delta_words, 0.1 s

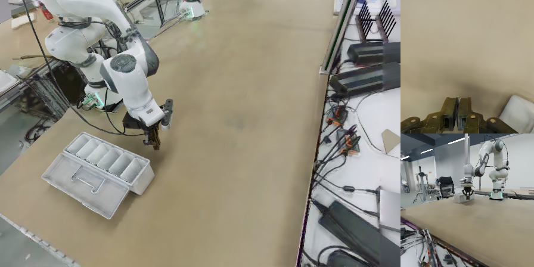R -255 658 522, -4 100 1, -4 1 -100, 2. Camera 728, -10 76 64, 99 13 0

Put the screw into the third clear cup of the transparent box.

R left 51 up 65 near 11 tipnear 1 cw 9 tipright 2 close 2
